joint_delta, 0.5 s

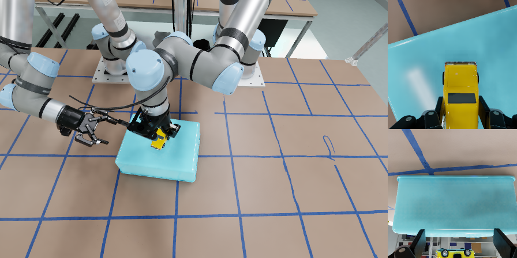R joints 60 -77 123 -105 -38 51, 498 -262 113, 12 83 -54, -99 14 -1, 88. L joints -119 -118 -80 -73 91 -6, 528 -60 163, 0 0 -100, -40 -92 -1, 48. Camera 814 19 706, -50 6 -87, 2 100 6

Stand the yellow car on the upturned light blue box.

L500485475539500500460
